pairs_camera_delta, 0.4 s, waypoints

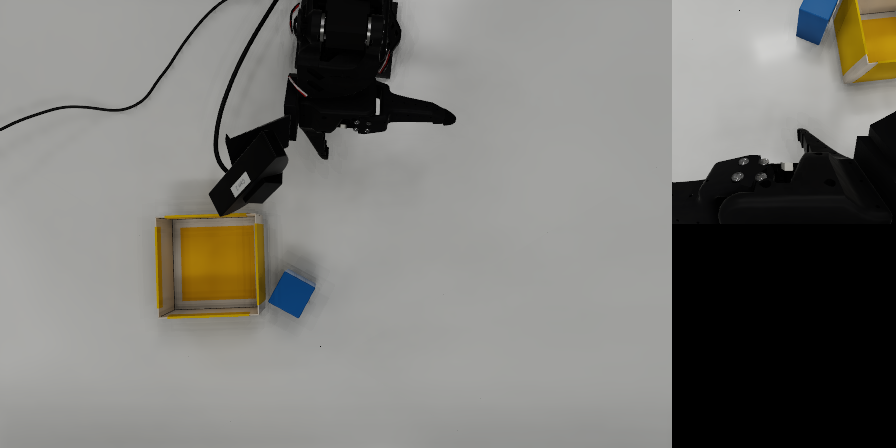R 6 -71 581, -4 47 88, -100 -8 -1, 115. Camera 627, 1 -2 -100

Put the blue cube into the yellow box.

position x=-7 y=+11 z=-9 rotation rx=+1.3 ry=+4.1 rz=+9.2 grip=-29
